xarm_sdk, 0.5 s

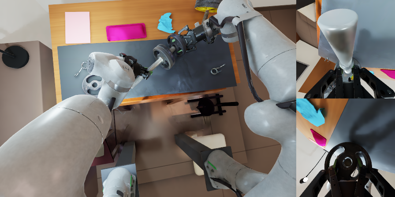R 737 -132 75, -7 76 -65, -74 -47 -47, 63. L 601 57 73, 7 -66 -75, 77 51 -37, 28. Camera 396 136 737, 7 -8 -99, -14 -99 7
right.set_servo_cartesian([737.4, -131.7, 74.8, -143.8, 36.9, -33.9])
right.set_gripper_position(609)
left.set_servo_cartesian([601.0, 57.2, 73.1, -153.5, 32.9, 138.6])
left.set_gripper_position(274)

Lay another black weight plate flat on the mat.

right.set_servo_cartesian([760.4, -174.2, 126.8, -149.8, 29.0, -39.5])
right.set_gripper_position(222)
left.set_servo_cartesian([599.3, 59.3, 73.1, -153.6, 32.9, 138.7])
left.set_gripper_position(5)
